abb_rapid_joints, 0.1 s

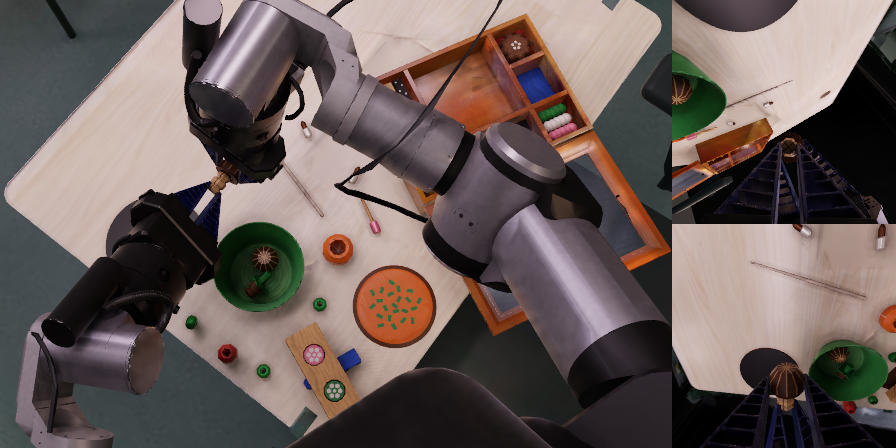R joints -68 -24 28 -59 -52 92 10, 493 -90 134, 9 13 -99, -92 -36 -13, 34. L joints -34 21 -28 -93 45 49 -34, 480 -51 133, 50 -62 -61, 85 19 50, 17. Camera 136 -16 1105, 23 -14 -96, -54 -84 0
T_ROB_R: MoveAbsJ [-67.5,-23.7,28.2,-59.4,-52.0,91.9,10.5], vmax, fine, tool0;
T_ROB_R: g_MoveTo 34.2;
T_ROB_L: MoveAbsJ [-33.7,21.3,-28.2,-92.7,45.2,49.0,-33.9], vmax, fine, tool0;
T_ROB_L: g_MoveTo 16.9;

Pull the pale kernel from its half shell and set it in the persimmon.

T_ROB_R: g_MoveTo 0.0;
T_ROB_L: MoveAbsJ [-33.5,23.4,-29.2,-93.9,46.1,48.3,-35.0], vmax, fine, tool0;
T_ROB_L: g_MoveTo 0.0;
